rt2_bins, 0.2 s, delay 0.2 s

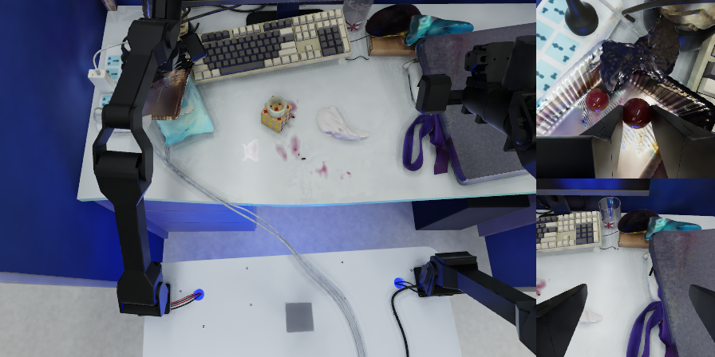R 345 -305 277, 76 2 -65, 1 -100 -2, 86. L 545 279 91, 40 25 -88, 48 -88 -3, 22. Camera -6 58 835, 31 -2 -95, -6 -100 0

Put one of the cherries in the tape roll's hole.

0 128 128 128 128 128 128 0 128 126 133 128 128 128 189
